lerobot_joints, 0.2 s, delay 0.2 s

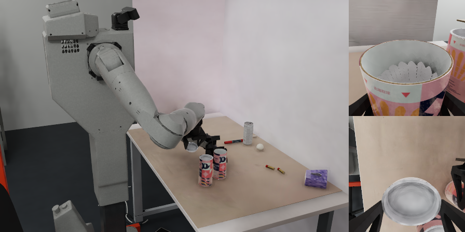R joints -22 -68 50 124 -2 -44 57, 379 -212 183, 4 29 -96, 100 -6 2, 66. L joints 27 -2 -43 -46 14 -20 66, 519 -257 91, -19 -98 -6, -98 19 -1, 67. Camera -334 -1689 941, 36 87 -34, 92 -39 0
{"right_j1.pos": -21.6, "right_j2.pos": -67.8, "right_j3.pos": 50.1, "right_j4.pos": 123.6, "right_j5.pos": -1.8, "right_j6.pos": -44.4, "right_j7.pos": 56.7, "right_grip.pos": 74, "left_j1.pos": 27.4, "left_j2.pos": -1.7, "left_j3.pos": -42.5, "left_j4.pos": -45.9, "left_j5.pos": 14.0, "left_j6.pos": -20.1, "left_j7.pos": 65.8, "left_grip.pos": 75}

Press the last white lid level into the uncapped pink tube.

{"right_j1.pos": -22.5, "right_j2.pos": -67.8, "right_j3.pos": 46.3, "right_j4.pos": 117.9, "right_j5.pos": -7.9, "right_j6.pos": -40.5, "right_j7.pos": 57.3, "right_grip.pos": 69, "left_j1.pos": 27.4, "left_j2.pos": -1.7, "left_j3.pos": -42.5, "left_j4.pos": -45.9, "left_j5.pos": 14.0, "left_j6.pos": -20.1, "left_j7.pos": 65.8, "left_grip.pos": 67}
